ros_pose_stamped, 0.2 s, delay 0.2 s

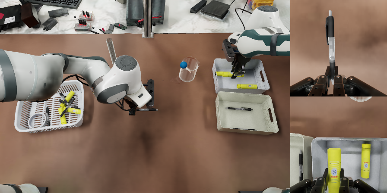R 589 -429 114, -14 1 -99, 99 -2 -14, 23. L 398 71 96, -1 -1 -100, -100 0 1, 10. Camera 8 -1 937, 48 2 -88, 2 -100 -2
right_pose: {position: {x: 0.5894, y: -0.4287, z: 0.1141}, orientation: {x: -0.714, y: -0.696, z: 0.049, w: 0.053}}
right_gripper: {position: 0.0235}
left_pose: {position: {x: 0.3978, y: 0.0713, z: 0.0963}, orientation: {x: 0.707, y: -0.707, z: -0.002, w: 0.006}}
left_gripper: {position: 0.0096}

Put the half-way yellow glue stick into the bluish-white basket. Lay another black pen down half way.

right_pose: {position: {x: 0.5810, y: -0.4292, z: 0.0354}, orientation: {x: -0.714, y: -0.697, z: 0.049, w: 0.049}}
right_gripper: {position: 0.0001}
left_pose: {position: {x: 0.3970, y: 0.0439, z: 0.0281}, orientation: {x: 0.712, y: -0.702, z: 0.000, w: 0.002}}
left_gripper: {position: 0.0000}
